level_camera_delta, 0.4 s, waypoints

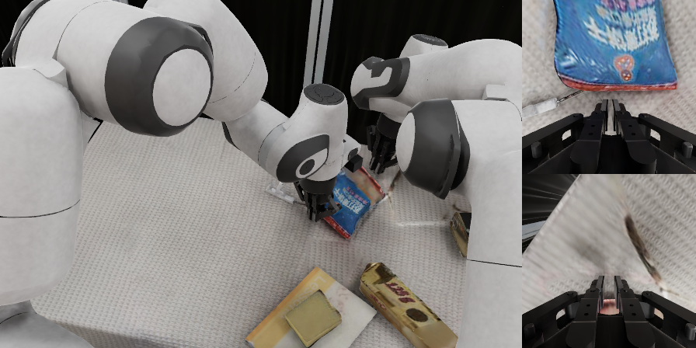R 283 793 785, -14 99 -8, 46 0 -89, 13. L 117 787 631, 4 100 3, 63 0 -77, 6. Camera 819, 0 72 69, 100 0 0

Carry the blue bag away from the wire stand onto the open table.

R500499499499500500499 L503504502501499499500
